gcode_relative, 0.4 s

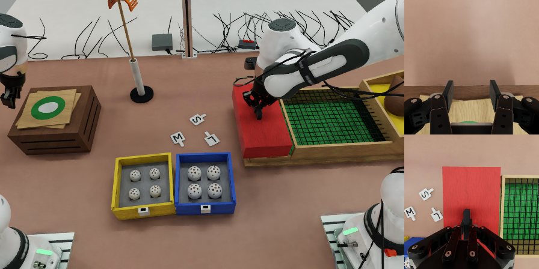R 445 -241 154, 7 -1 -100, -2 -100 0, 17. L 527 661 177, 1 45 -89, 100 -2 0, 50. Camera -195 7 869, 60 -4 -80, -7 -100 0

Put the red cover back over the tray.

T1 G91 G1 X0.0 Y0.0 Z0.0 A0.0 B0.0 C0.0 S0.0
T2 G91 G1 X-0.3 Y0.0 Z-0.4 A0.0 B0.0 C0.0 S49.9
